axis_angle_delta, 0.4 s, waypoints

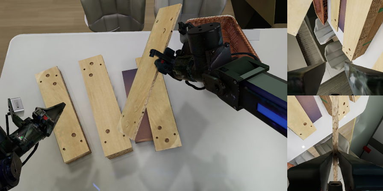R 457 -90 314, 62 42 -66, 19 74 65, 8. L 420 201 233, 67 -64 -39, -4 49 -87, 35. Camera 173 13 800, 38 -8 -92, -21 -98 0

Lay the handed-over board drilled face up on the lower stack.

right position: 0.0 0.5 0.7; rotation: -0.46 -0.56 0.70 58.5; gripper: 0.0
left position: 0.0 0.0 0.0; gripper: 3.4
